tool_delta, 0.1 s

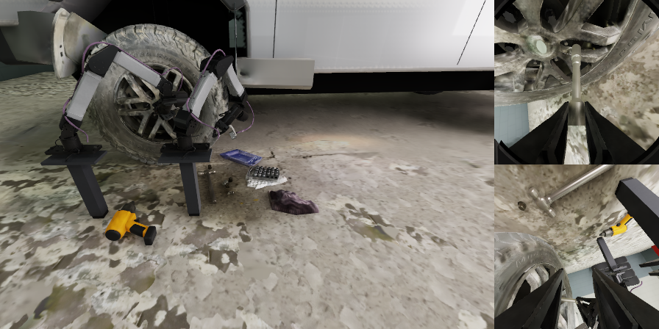R -172 491 1140, -66 74 -17, -4 -26 -96, 39. L -450 396 1170, -44 61 66, 63 73 -25, 22. Camera 789, 0 51 86, 100 0 0

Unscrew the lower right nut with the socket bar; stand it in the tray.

R500500500500500500501 L517469497516507501478
